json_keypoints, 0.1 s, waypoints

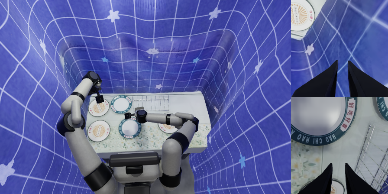R 405 -20 115, 20 4 -98, 97 11 20, 20. L 469 306 376, 1 62 -78, -61 63 49, 16. Camera -124 -36 1270, 52 -3 -85, -6 -100 0
{"right": {"points": [381.4, -25.4, 232.8, 385.6, -22.7, 111.3, 424.5, -18.2, 119.3]}, "left": {"points": [467.7, 231.6, 469.5, 458.3, 317.7, 384.6, 480.2, 295.1, 366.9]}}

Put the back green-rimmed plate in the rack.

{"right": {"points": [395.5, 14.6, 212.6, 410.2, 20.3, 92.0, 447.9, 27.6, 103.6]}, "left": {"points": [467.2, 232.0, 468.7, 457.5, 318.1, 383.8, 479.4, 295.3, 365.9]}}
